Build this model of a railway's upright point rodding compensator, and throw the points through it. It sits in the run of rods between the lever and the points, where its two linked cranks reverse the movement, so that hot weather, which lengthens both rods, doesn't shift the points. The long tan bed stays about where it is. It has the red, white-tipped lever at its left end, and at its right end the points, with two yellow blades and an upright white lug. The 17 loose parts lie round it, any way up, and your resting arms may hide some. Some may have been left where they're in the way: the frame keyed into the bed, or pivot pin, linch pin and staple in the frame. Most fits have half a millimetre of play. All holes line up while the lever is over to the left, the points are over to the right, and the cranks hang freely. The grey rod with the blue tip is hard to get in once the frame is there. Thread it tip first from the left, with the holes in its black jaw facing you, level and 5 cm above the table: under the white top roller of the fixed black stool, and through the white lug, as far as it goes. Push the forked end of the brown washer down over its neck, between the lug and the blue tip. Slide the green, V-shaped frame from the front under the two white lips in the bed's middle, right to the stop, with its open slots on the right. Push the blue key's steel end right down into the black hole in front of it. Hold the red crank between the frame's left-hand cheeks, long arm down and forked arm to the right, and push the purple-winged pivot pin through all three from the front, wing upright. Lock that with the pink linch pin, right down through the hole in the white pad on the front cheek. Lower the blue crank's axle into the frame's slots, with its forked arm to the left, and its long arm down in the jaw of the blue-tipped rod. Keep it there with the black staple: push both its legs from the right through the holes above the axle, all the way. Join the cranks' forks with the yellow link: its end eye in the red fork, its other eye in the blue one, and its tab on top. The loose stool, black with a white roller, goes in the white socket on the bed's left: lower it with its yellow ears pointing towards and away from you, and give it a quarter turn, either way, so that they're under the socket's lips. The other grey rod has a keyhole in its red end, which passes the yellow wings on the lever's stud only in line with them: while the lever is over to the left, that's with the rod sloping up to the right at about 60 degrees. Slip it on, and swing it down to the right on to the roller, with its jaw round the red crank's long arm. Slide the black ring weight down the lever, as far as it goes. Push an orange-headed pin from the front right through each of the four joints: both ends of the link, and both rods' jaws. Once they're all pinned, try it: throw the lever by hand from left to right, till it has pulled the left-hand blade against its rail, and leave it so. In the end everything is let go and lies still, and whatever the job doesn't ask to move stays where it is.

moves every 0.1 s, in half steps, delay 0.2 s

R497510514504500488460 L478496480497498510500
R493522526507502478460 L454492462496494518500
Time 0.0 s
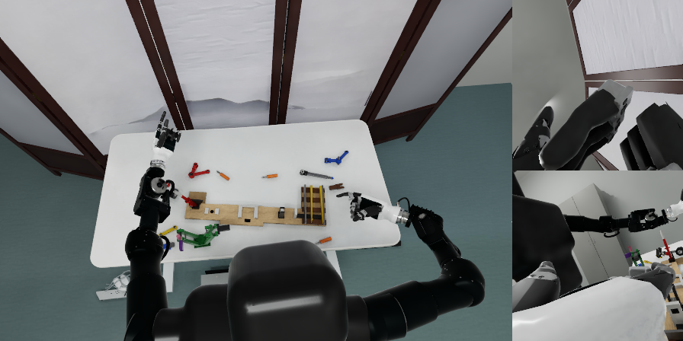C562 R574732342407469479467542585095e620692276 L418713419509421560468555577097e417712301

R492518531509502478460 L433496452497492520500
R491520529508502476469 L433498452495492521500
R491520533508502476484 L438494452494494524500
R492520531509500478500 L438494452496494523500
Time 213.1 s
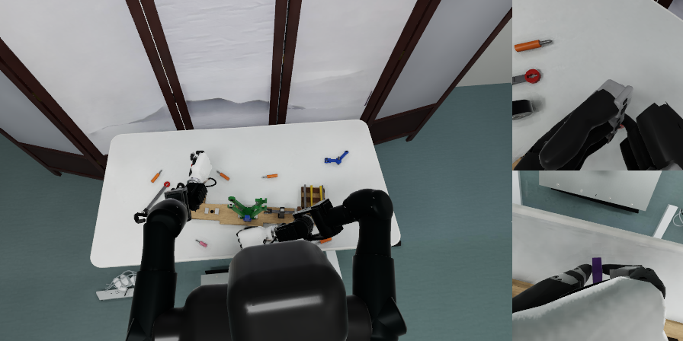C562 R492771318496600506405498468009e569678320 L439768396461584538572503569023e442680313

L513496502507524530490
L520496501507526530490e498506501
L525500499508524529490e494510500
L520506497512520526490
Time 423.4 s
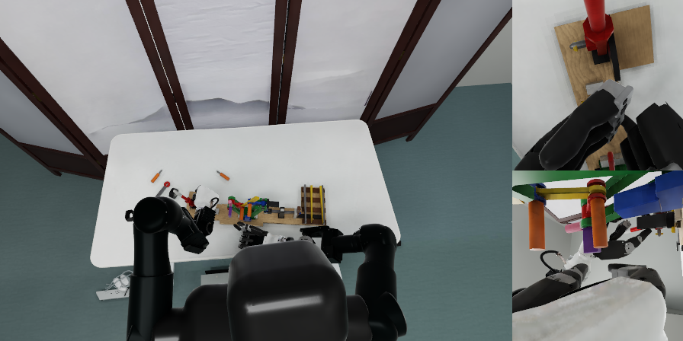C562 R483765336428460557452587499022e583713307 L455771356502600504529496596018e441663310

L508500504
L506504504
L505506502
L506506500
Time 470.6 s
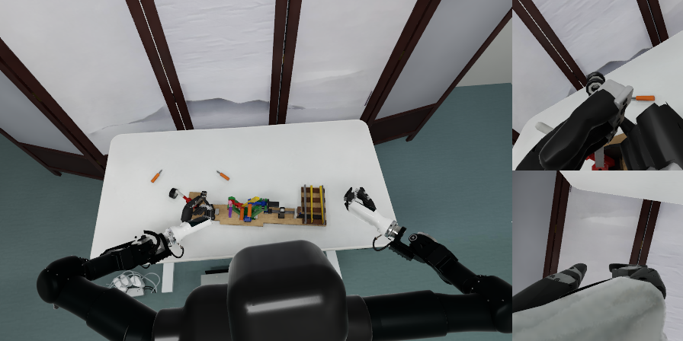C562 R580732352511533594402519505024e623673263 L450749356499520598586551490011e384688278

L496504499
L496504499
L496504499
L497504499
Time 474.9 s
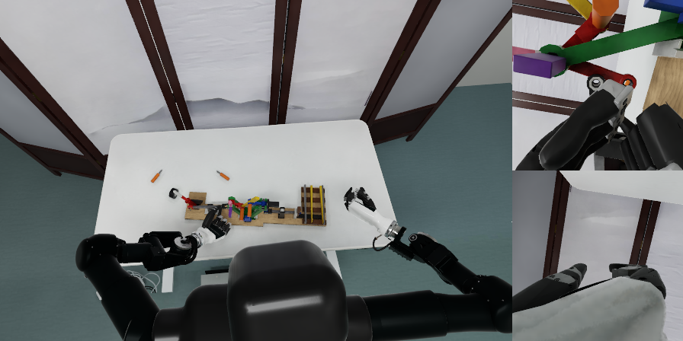C562 R580732352511533594402519505024e623673263 L462769355512502599513599496011e398694295

L503504501
hold
hold
hold
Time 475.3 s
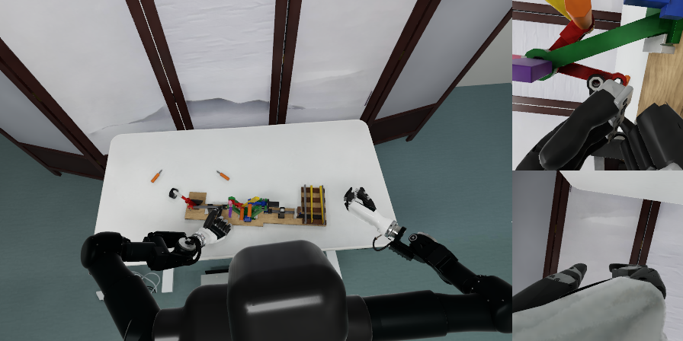C562 R580732352511533594402519505024e623673263 L462771355511502599508600497011e400695297

hold
hold
L500498500500500500519
L500498500500500500519
L500500500500500500508
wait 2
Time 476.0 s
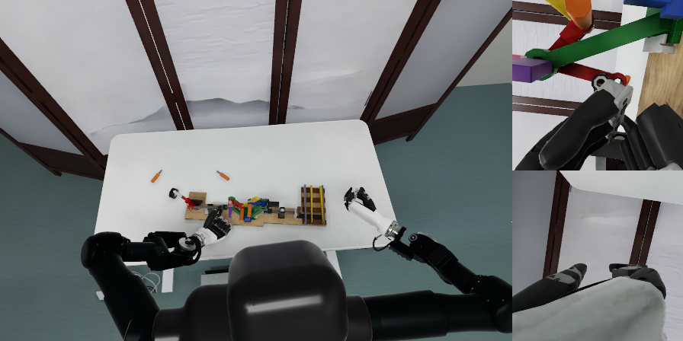C562 R580732352511533594402519505024e623673263 L462771355511502599508600497017e400695297

hold
L500502500487500500500
L500506500473500501500
L502500506471500502500
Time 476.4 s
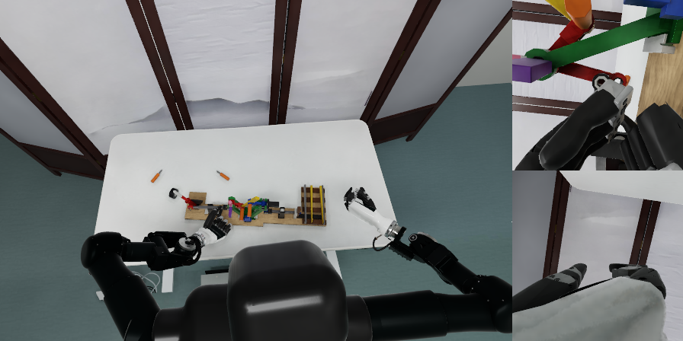C562 R580732352511533594402519505024e623673263 L462771355511504599508600495017e400695297

L500500506473500501500
L499498509473500501500
L497498510471500502500
L499498509473500501500
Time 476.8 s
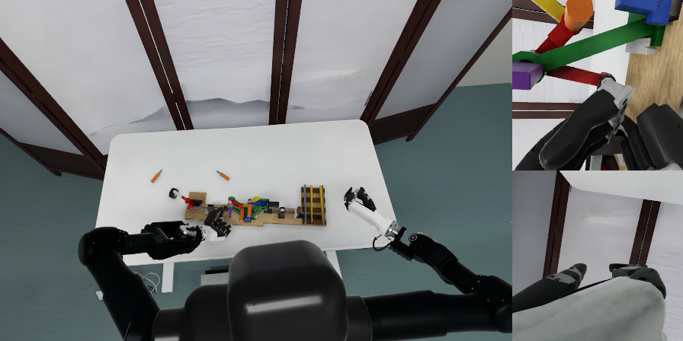C562 R580732352511533594402519505024e623673263 L463773354511527596507596472018e401689298

L503500508473500501500
L503498508485500501500
L503494508
L503498501
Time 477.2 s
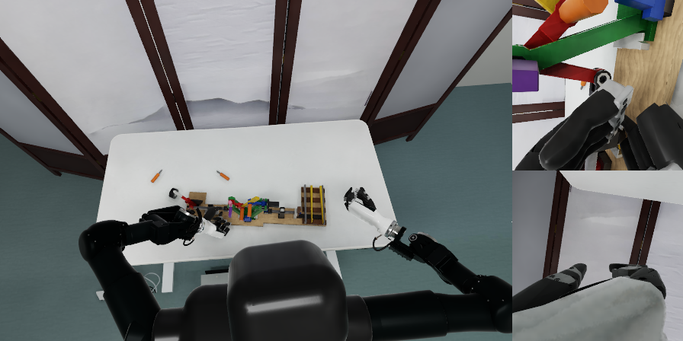C562 R580732352511533594402519505024e623673263 L462774354510546588505588454018e403685300

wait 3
L502498487
L500498472
L496496467
L492494467
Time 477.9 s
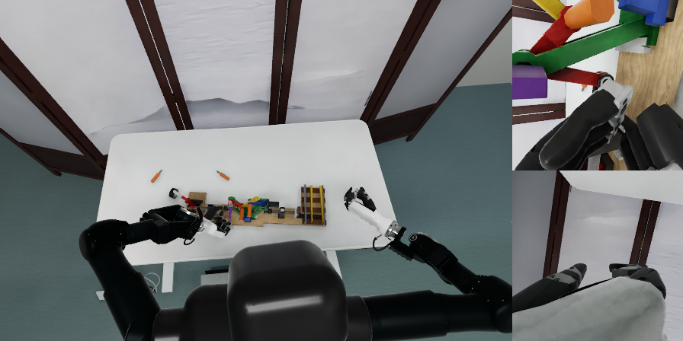C562 R580732352511533594402519505024e623673263 L463773353511545588505589454018e403684301

L492494467e491480493
L493492469e493480494
L495470476507510502535
L494456477514522503535
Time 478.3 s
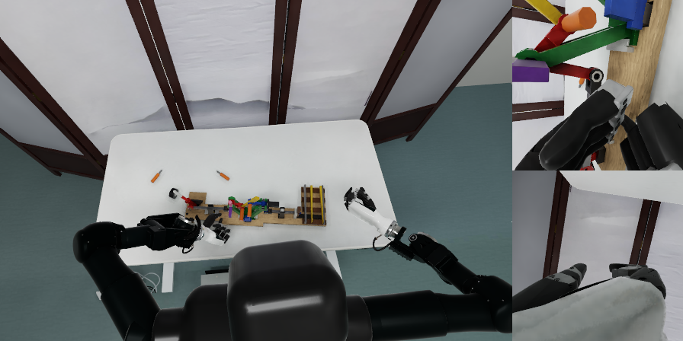C562 R580732352511533594402519505024e623673263 L463772346511546588505588453018e400681298

L490454497524524506517
L488456515529522509505
L490458525529520509500
L491460527529520509500
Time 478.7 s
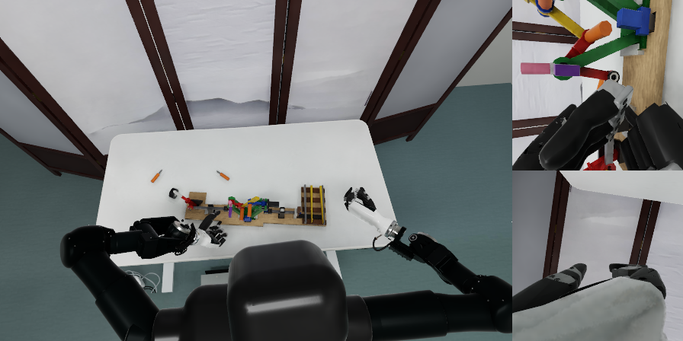C562 R580732352511533594402519505024e623673263 L462764344523535591496594465049e397677295

L491462529529520511500
L491462529530520512500
L494462530530520512500
L495462532530518512500
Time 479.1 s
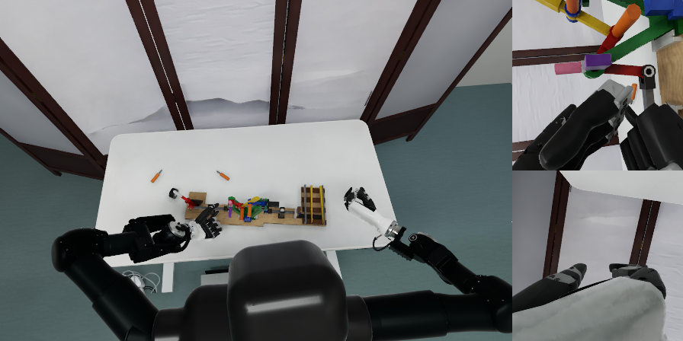C562 R580732352511533594402519505024e623673263 L461754351538514591483598492049e395674292

L493464532531518514500
L493466532531518514500
L493468532529518515500
L492468531530518517500
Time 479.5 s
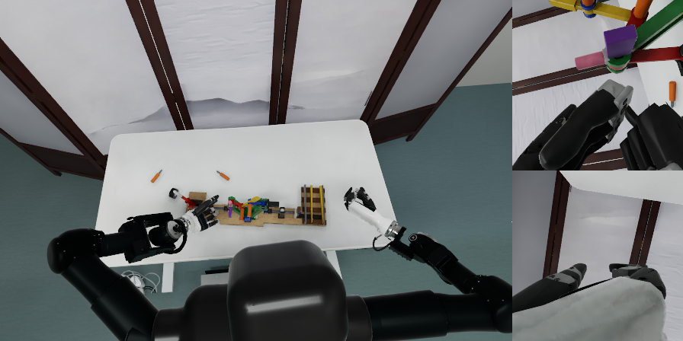C562 R580732352511533594402519505024e623673263 L461747357550500587475596514049e395672292

L494470530530518517500
L494472530528516518500
L495476527528518519500
L499478526528520519500
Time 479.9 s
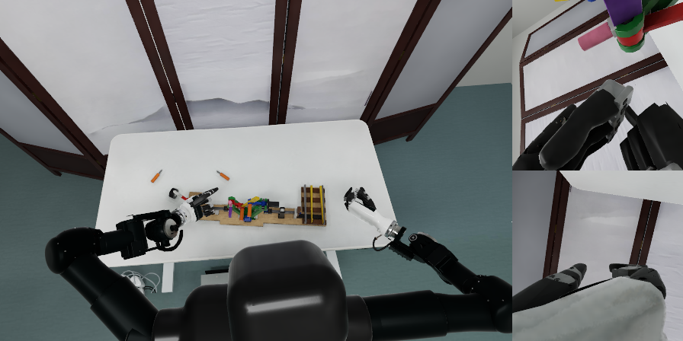C562 R580732352511533594402519505024e623673263 L461741363562489578467587538049e395670292

L498482524527518520500
L498482524527518520500e501502502
L497486522525518523500e501502504
L492494520523516523500
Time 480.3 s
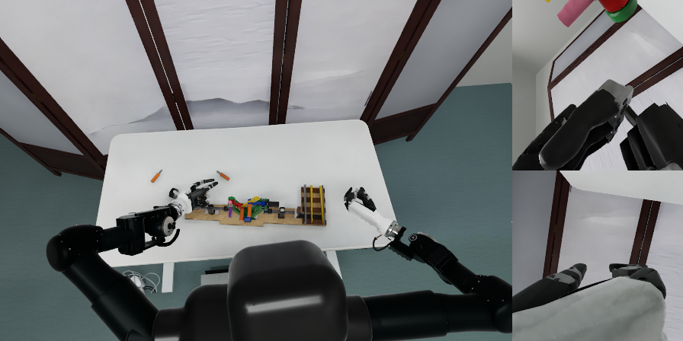C562 R580732352511533594402519505024e623673263 L461735368574484565463571560049e397668293

L494498517522518524500
L496496518523520523500
L494498519522518526500
L494502517520518527500
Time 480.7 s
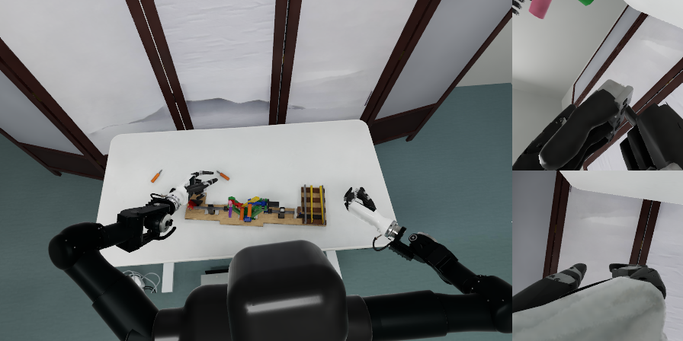C562 R580732352511533594402519505024e623673263 L461733372585488551462553576049e398668294

L494506517521518528500
L493510515521518528500
L492512514519520529500
L488514515519518529500
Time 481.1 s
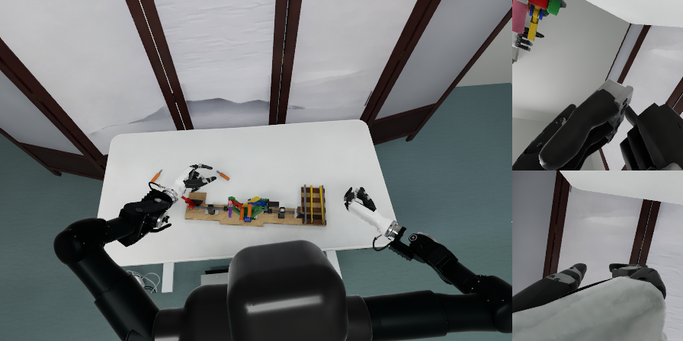C562 R580732352511533594402519505024e623673263 L460734375593499538465532588049e401667296

L486516514517518530500e507506508
L485520512515518531500e507508508
L479526512515516531500
L476530511514516531500
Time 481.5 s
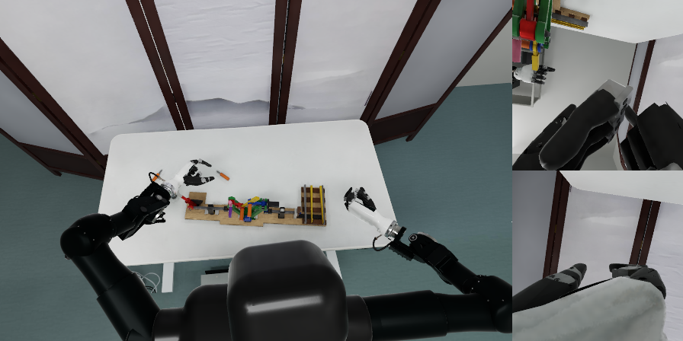C562 R580732352511533594402519505024e623673263 L458737377596516525473513596049e403667298

L476530511512516532500
L474530512512518532500
L472530510512518534500
L469532509511516534500
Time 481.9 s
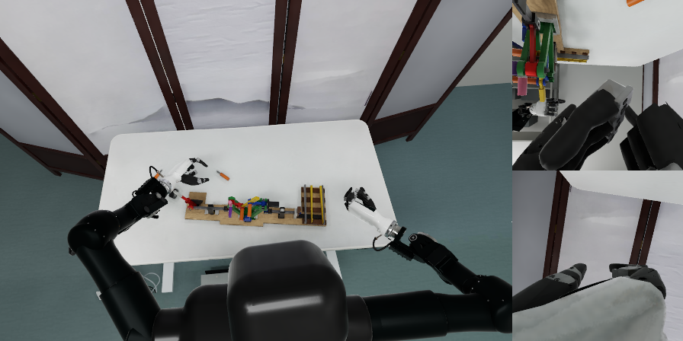C562 R580732352511533594402519505024e623673263 L453743380591538514486496599050e407668301

L467532508510516533500
L465530509511518534500e507512506
L460536506509516535500e505512507
L455536506506514534500
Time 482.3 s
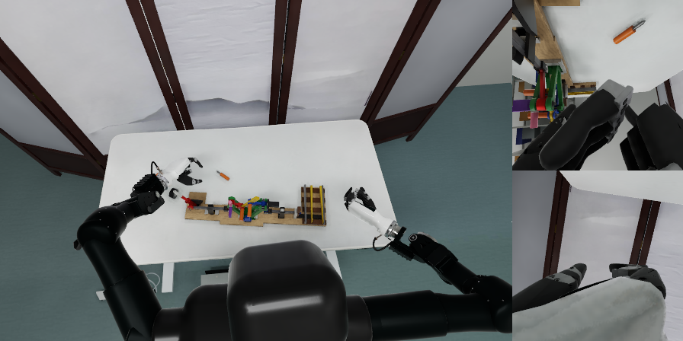C562 R580732352511533594402519505024e623673263 L448749381582557508499488599050e410669303

L452536503504516535500
L453534505506516534500
L449536502504516535500
L447536500502516535500
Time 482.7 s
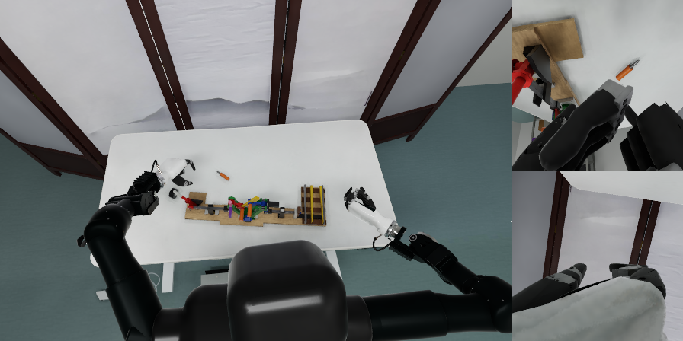C562 R580732352511533594402519505024e623673263 L438756382565576503514484598050e412671305

L448532498502514533500
L454528496500512530500
L464520496500510523500
L471516498499508515500e493510498
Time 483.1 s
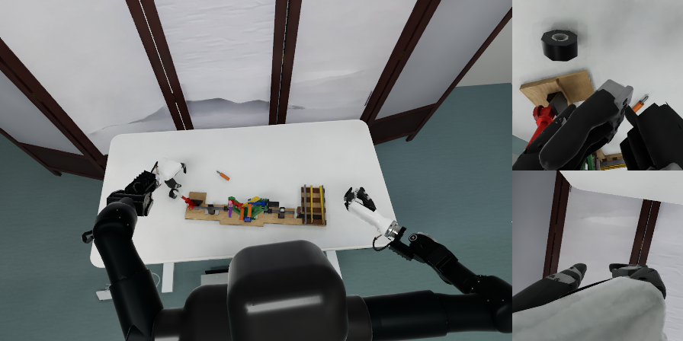C562 R580732352511533594402519505024e623673263 L428763381545589498529488595050e414673306

L475516496500506511500e490512497
L470514494499502509500
L476512494499502509500
L482510496498502507500
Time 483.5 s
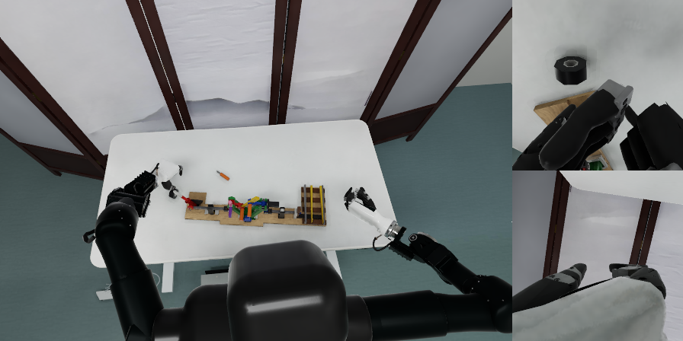C562 R580732352511533594402519505024e623673263 L423767381534594496535491593050e414674307

L483510495498504507500
L485510495498504507500
L487512494498502507500
L490510495
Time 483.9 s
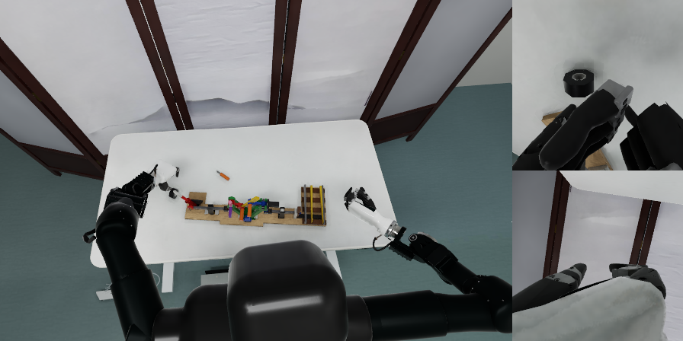C562 R580732352511533594402519505024e623673263 L419768380529595494538494592050e414675307

L495506498
L496502499
L497502499
L497504497
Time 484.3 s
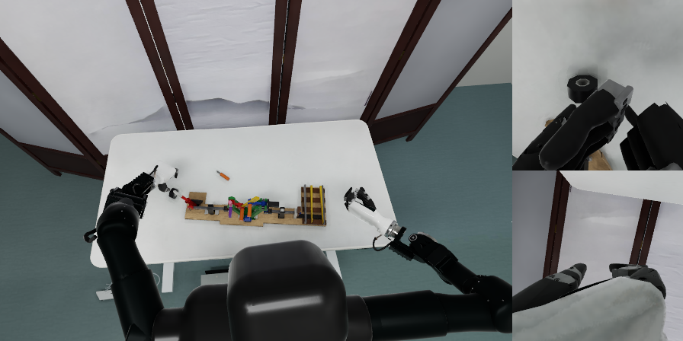C562 R580732352511533594402519505024e623673263 L418769380527596494538495592050e415676307

L497504497
L497504497
hold
hold
L498510490
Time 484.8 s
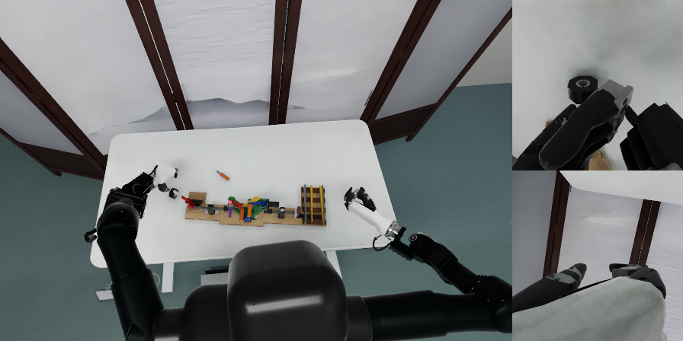C562 R580732352511533594402519505024e623673263 L417769379527596494538495592050e414676307

L499518479
L499522473
L495522474500496500500
L496514484
L498514494
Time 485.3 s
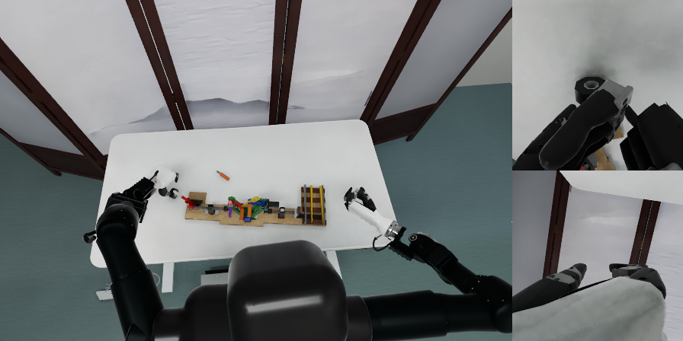C562 R580732352511533594402519505024e623673263 L417773375527596494538495592050e414676307

L498516501
L502512499
L504510501e490512495
L503512503e488514496
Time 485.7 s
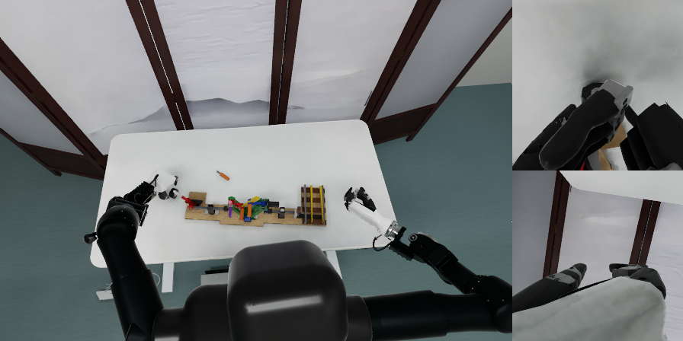C562 R580732352511533594402519505024e623673263 L417776374526596494537496593050e414678307

L493514498
L496514499
L498512501
L503512501
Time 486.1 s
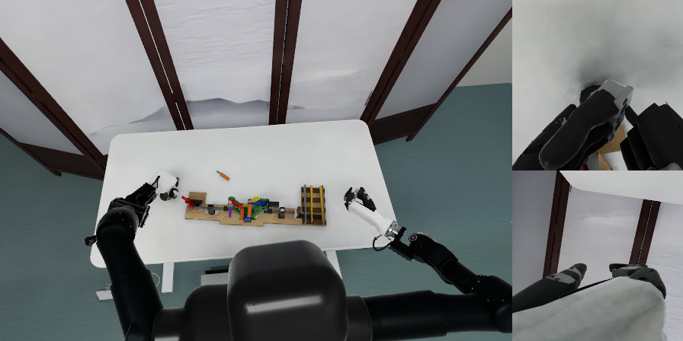C562 R580732352511533594402519505024e623673263 L417778374526596494537496593050e412680306

L504508501
L505502502
L503498503
hold
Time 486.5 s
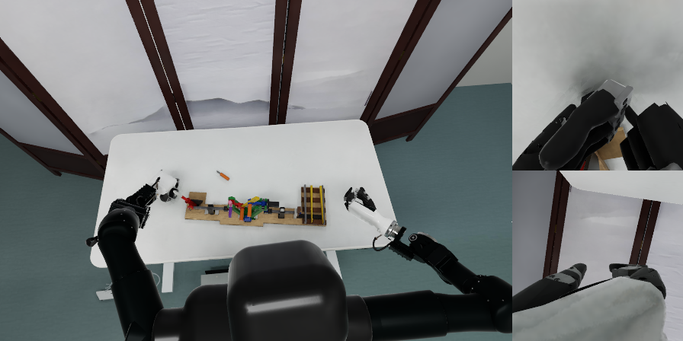C562 R580732352511533594402519505025e623673263 L417780374526596494537496593050e412682306

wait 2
L503500501499500498460
L501500502500500500460
L499500498500500500467
L499500498500500500467
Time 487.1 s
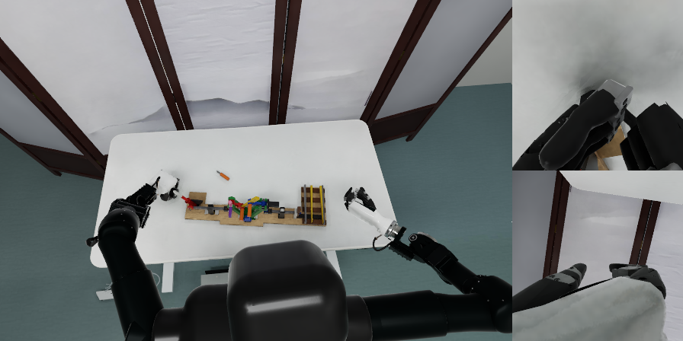C562 R580732352511533594402519505025e623673263 L417780375527596494537495593039e412682306

L499500498500500500467
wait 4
L498484501
L498466501
L500452506
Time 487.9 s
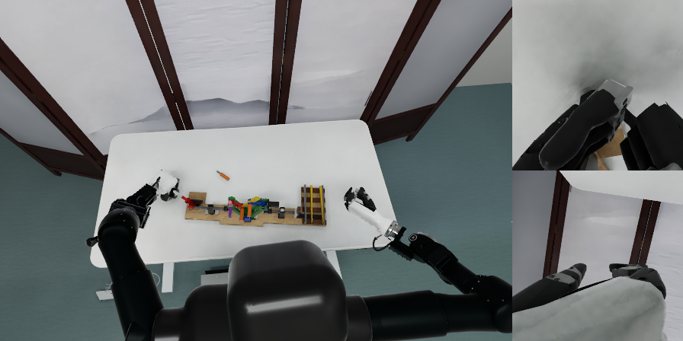C562 R580732352511533594402519505025e623673263 L417780374527596494537496593039e412681306

L500450506
L500468506
L498486507
hold
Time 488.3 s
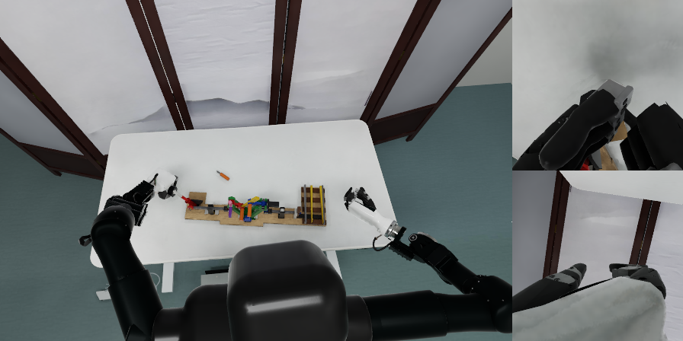C562 R580732352511533594402519505025e623673263 L417772374527596494537495593039e412675305

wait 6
L501478496500490487490
L500456489501480474490
L509450495502476470490
L519458499501476468490
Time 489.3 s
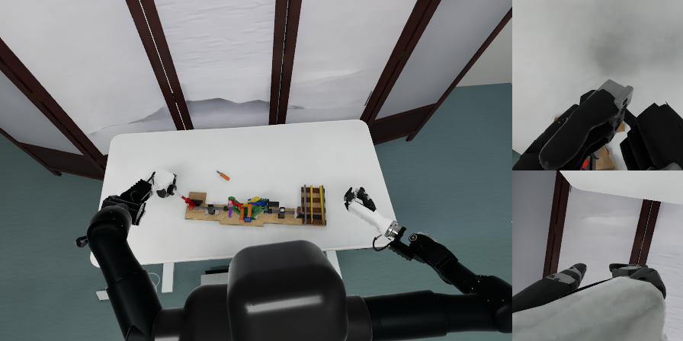C562 R580732352511533594402519505025e623673263 L417769374533594495532494594039e410673304

L522466507503476467490
L517470511502474470490
L516470509500474470490
L519470510502476470490
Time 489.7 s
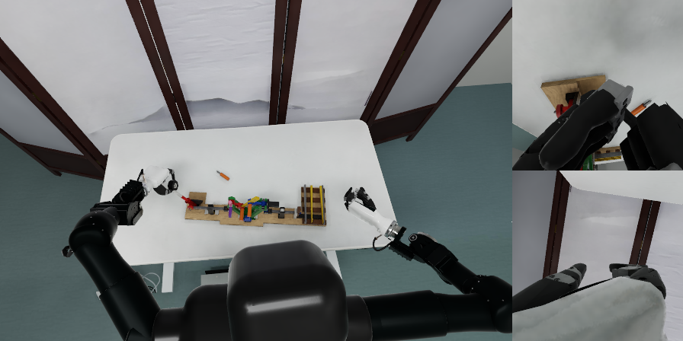C562 R580732352511533594402519505025e623673263 L421760375554584504512487598039e404669299

L517468513502476470490e473502478
L517470511499476468490e475504479
L511472507496476467490
L514472508497478469490
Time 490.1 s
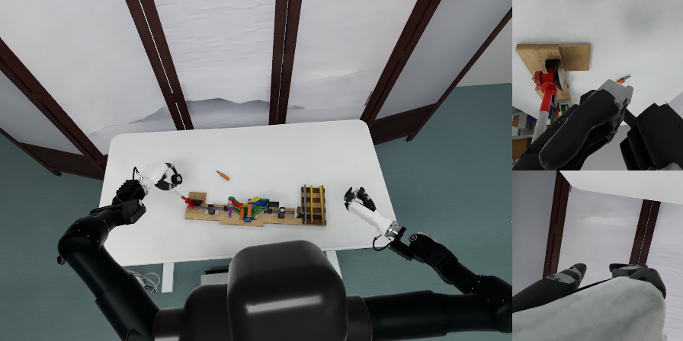C562 R580732352511533594402519505025e623673263 L425752378572567518489486598039e400669296

L514472510497478469490
L516472509496478467490
L514472510496478465490
L514472508496480465490
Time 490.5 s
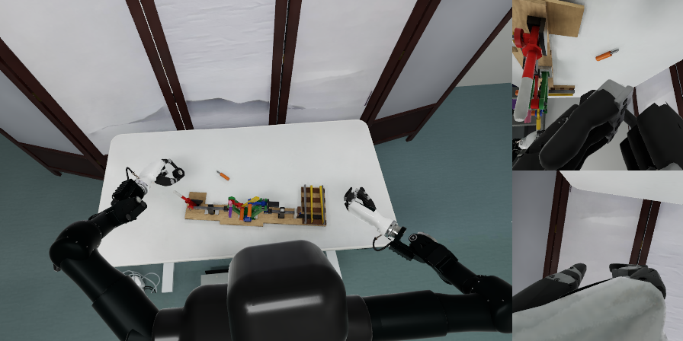C562 R580732352511533594402519505025e623673263 L428744381582549530470493595039e397669293

L511472507495480468490
L511472507494482466490
L512472509494482466490e484514485
L509476507494482466490
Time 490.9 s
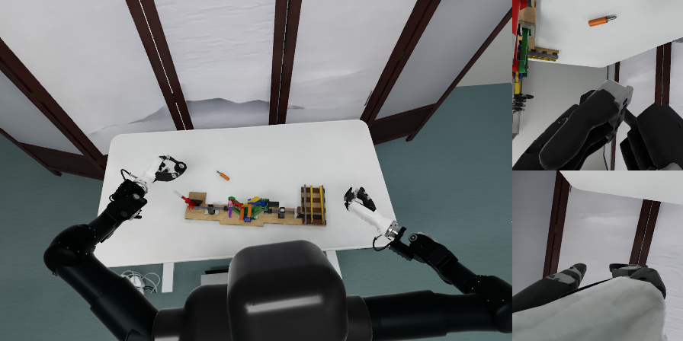C562 R580732352511533594402519505025e623673263 L430737384587528541456505590039e394670290

L508482504491482465490
L510482503491484465490
L511478502491486465490
L510480503489486466490
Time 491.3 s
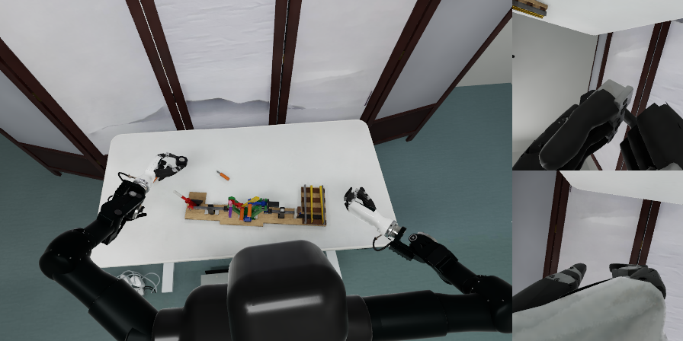C562 R580732352511533594402519505025e623673263 L432731386585508551448522583039e392672288

L510482503489486466490
L510484503489486466490
L509486501489488466490
L511486500489488464490
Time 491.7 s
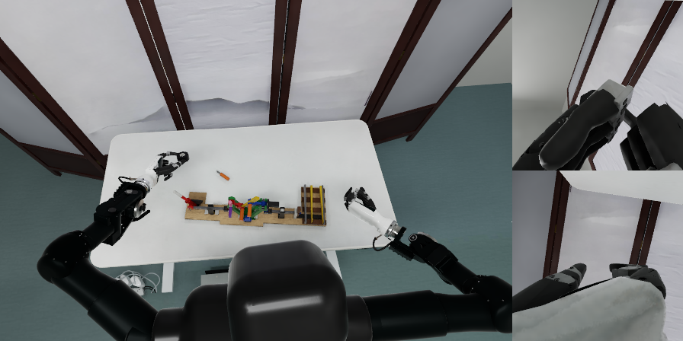C562 R580732352511533594402519505025e623673263 L433727387579490561448541575039e391673287

L511490500489490464490
L512492498489490464490
L508494499487490464490
L510494498487492464490e490520491
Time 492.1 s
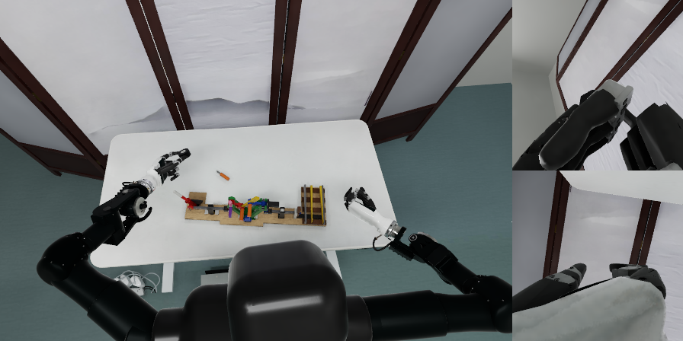C562 R580732352511533594402519505025e623673263 L434724388570476567454557568039e390675286

L510494498487492464490e490522491
L507504495485492465490
L511502494485492465490
L511500494485492465490
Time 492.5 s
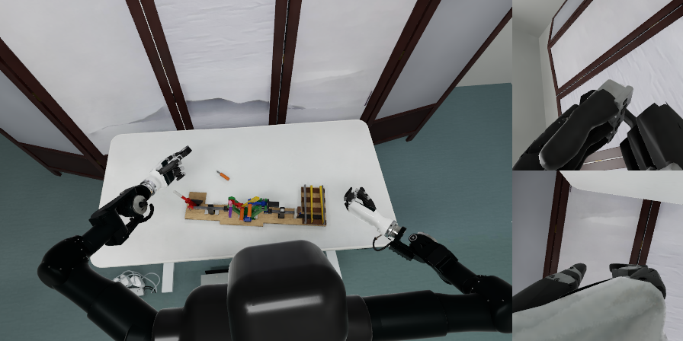C562 R580732352511533594402519505025e623673263 L435722388557465574468574559039e388678285

L511500494485494465490
L511502494486496462490
L511502494486496462490
L509506495485494465490
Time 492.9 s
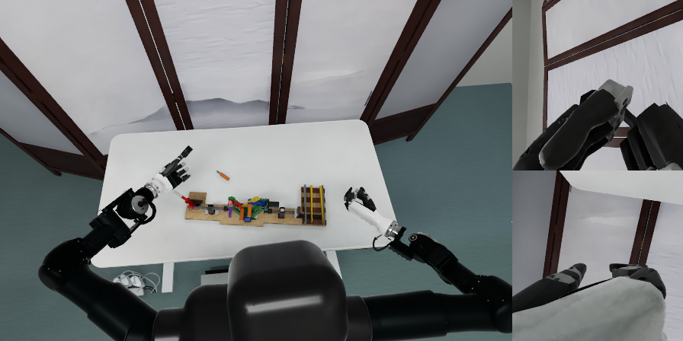C562 R580732352511533594402519505025e623673263 L437722388542460581486586550039e388680284

L511504494485494465490
L514506491486496462490
L512506491486496462490e495526493
L511508490484496463490
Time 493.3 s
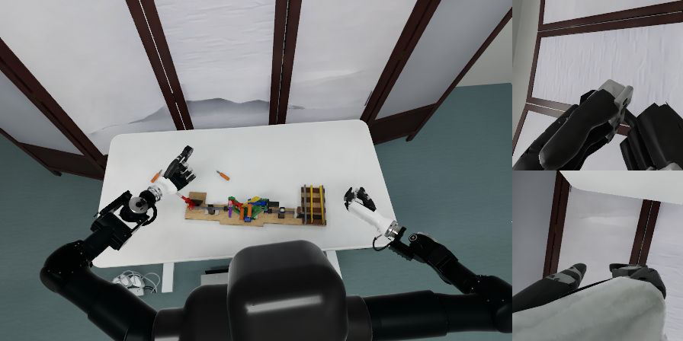C562 R580732352511533594402519505025e623673263 L437722387527459587508591541039e387683283

L509514488484496463490
L509510488487498464490
L507510489486498462490
L505510490484496463490
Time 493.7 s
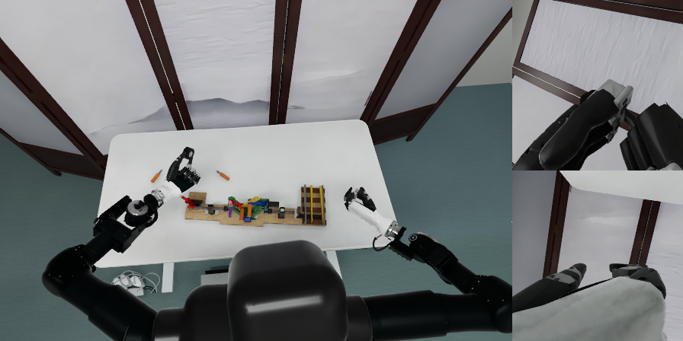C562 R580732352511533594402519505025e623673263 L438723385511463592534588532039e386688282

L505510490485496465490
L504508488486496462490
L502510489488496462490
L502512487488496462490
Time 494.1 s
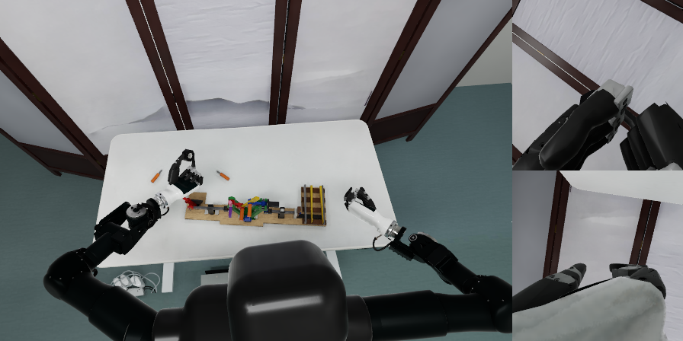C562 R580732352511533594402519505025e623673263 L438725384499470595553581526039e386690280

L499512485486494462490
L497512486487494464490e496528482
L494512485489496464490e497530480
L491522482486496462490
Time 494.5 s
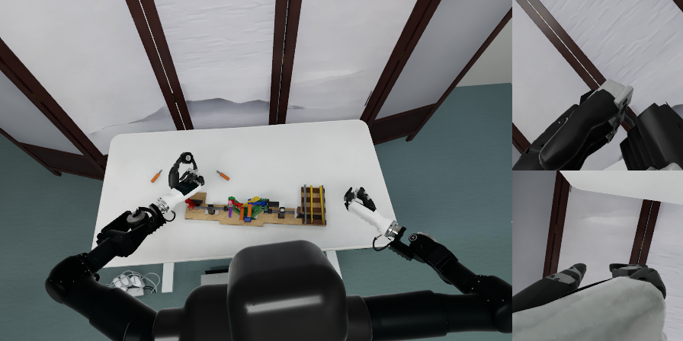C562 R580732352511533594402519505025e623673263 L437726382488480597573565523039e385694278

L491518482486494462490
L489512483488492462490
L487514481488492462490
L484516480489492464490
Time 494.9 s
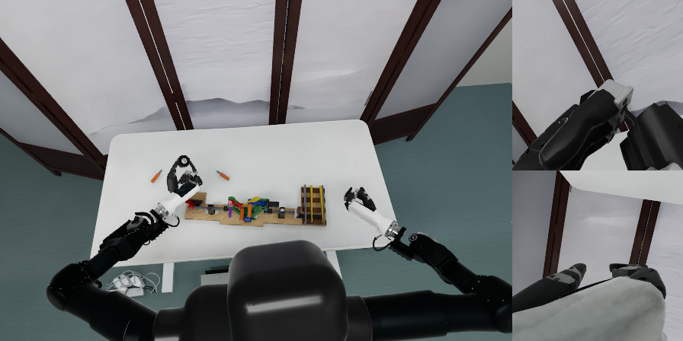C562 R580732352511533594402519505025e623673263 L435728379479493597587545522039e385698275

L482516479491492463490
L482518479491492463490e498534467
L481520477491492463490e501540461
L483532470487492460490
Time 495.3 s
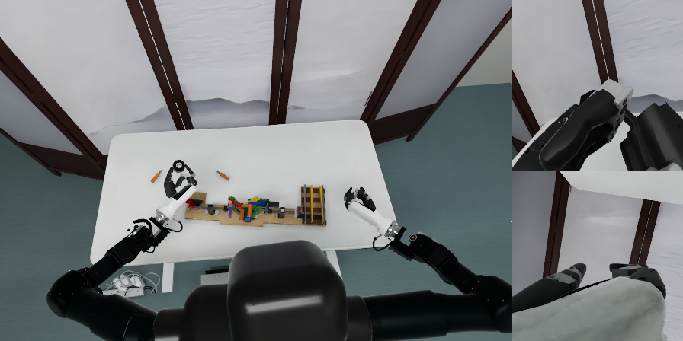C562 R580732352511533594402519505025e623673263 L431730375472506596594521526039e384702271

L480530469488490462490
L483524470489490464490
L484524468489490464490e508538452
L486522469490492467490e511542449
